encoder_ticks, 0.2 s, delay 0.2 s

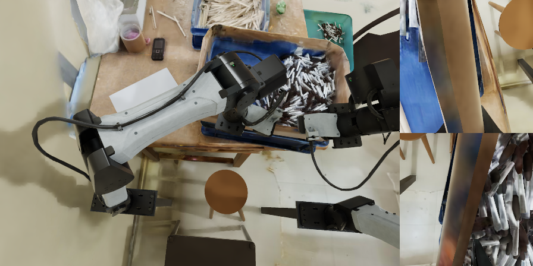R joints 22 70 67 -72 -5 -77, 216 -229 202, 19 17 -97, 96 15 22, 11. L joints -57 112 110 -78 -3 49, 230 -3 203, 14 -12 -98, -95 25 -16, 14. Camera 8 58 729, 33 6 -94, 7 -100 -3
2295,2849,2806,1228,1994,1170,11,1405,3319,3297,1157,2015,2606,14

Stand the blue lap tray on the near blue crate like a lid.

2271,2836,2801,1343,2010,1163,0,1423,3307,3273,1297,1985,2634,0
